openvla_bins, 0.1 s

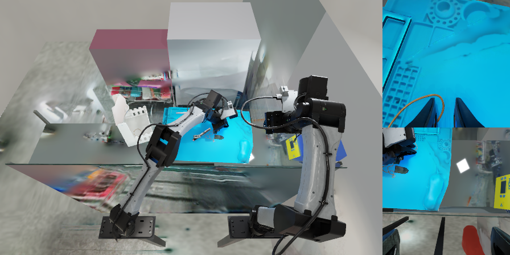R 290 -10 693, -2 8 100, 100 -3 2, 80. L 175 -18 1035, 65 28 71, 21 82 -53, 18. Camera 886, 0 -54 -84

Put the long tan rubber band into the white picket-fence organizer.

128 128 128 128 128 128 207 128 128 128 128 128 128 46
